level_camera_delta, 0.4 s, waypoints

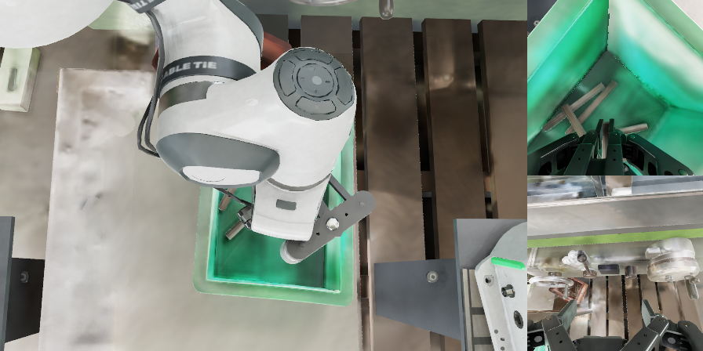R 486 342 345, -2 87 49, 100 4 -4, 89. L 60 745 83, -1 98 -20, -83 -12 -55, 12. Camera 809, 5 98 18, 100 -5 0

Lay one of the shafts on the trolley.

L519375398525455494488
